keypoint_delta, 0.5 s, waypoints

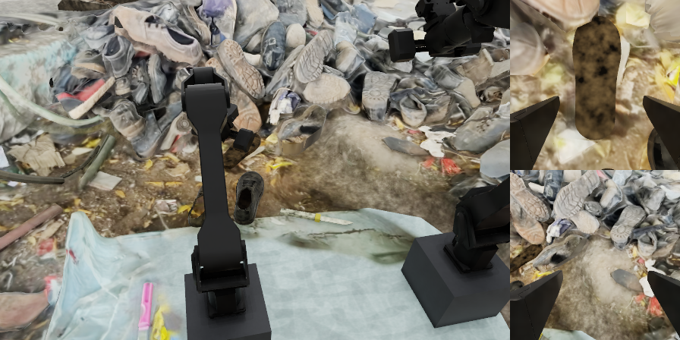R 355 327 787, -13 66 74, 98 -1 18, 86. L -73 652 898, 29 84 45, 87 -3 -49, 86. Camera 721, 0 64 77, 100 0 0

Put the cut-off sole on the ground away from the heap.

R500500500 L500509517502498499505497504
